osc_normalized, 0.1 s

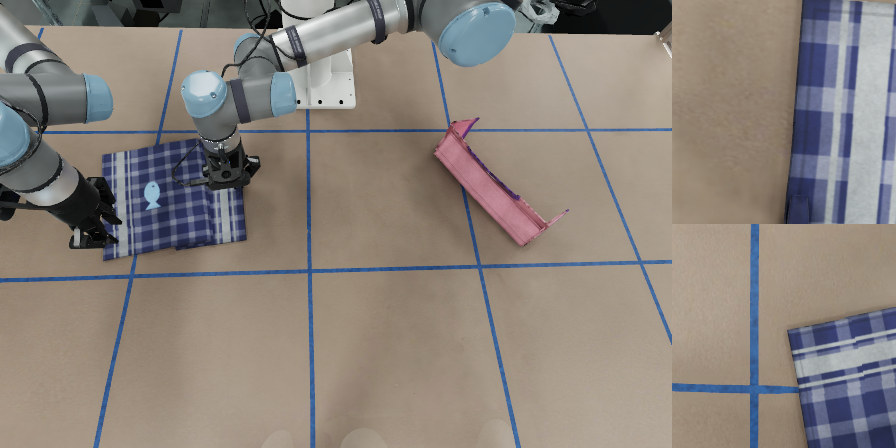R 550 -387 143, 0 0 -100, -100 1 0, 37. L 375 -182 17, 0 0 -100, 17 -98 0, 13. Camera 851 -5 809, -41 7 -91, 5 100 5

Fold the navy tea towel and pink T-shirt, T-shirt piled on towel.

[0.000, 0.000, 0.000, 0.000, 0.000, 0.000, 0.15, 0.001, -0.002, 0.003, 0.000, 0.000, 0.000, 1.00]
